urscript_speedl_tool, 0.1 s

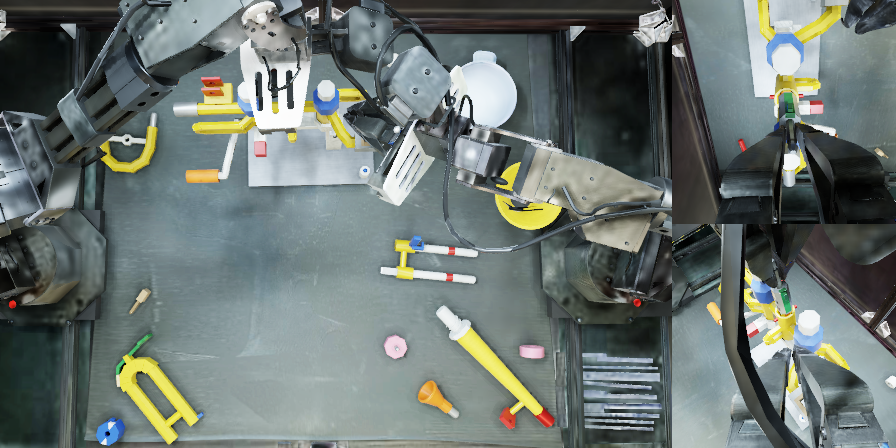R 30 548 168, -73 54 41, 53 7 84, 0. L -53 552 207, 5 100 4, 5 3 -100, 6. Camera 857, 2 100 8, 100 -2 0

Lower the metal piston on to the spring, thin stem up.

speedl(in_tool([0.000, 0.000, 0.000, 0.00, 0.00, 0.00]), a=5) # right
rq_move(255) # right
speedl(in_tool([-0.004, 0.001, -0.001, 0.01, 0.07, -0.77]), a=5) # left
rq_move(255) # left
